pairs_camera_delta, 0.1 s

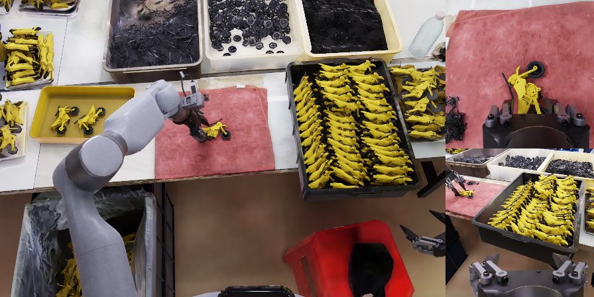R 488 178 954, -31 -38 87, 91 -37 17, 90. L -49 -56 1295, 41 28 87, 12 93 -35, 53. Camera 1145, -2 -46 -89

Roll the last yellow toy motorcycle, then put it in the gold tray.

L: position x=-1 y=+2 z=+0 rotation rx=-0.2 ry=+0.0 rz=+0.2 grip=+1
